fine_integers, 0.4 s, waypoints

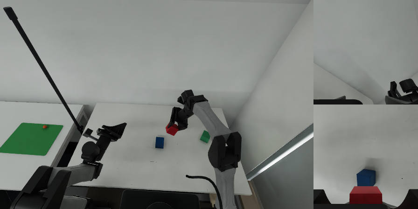R 403 -83 153, 13 47 -87, -7 -87 -48, 45. L 362 186 212, 93 -29 20, -33 -53 78, 74. Camera -85 -8 853, 69 2 -72, 5 -100 2
40341,-8288,15300,-26384,1337,-1513,4500,36163,18607,21174,14890,4762,15740,7400

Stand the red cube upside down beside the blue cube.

37971,-2418,19304,-22485,4238,3962,0,31677,11625,21632,14906,3131,14424,7400
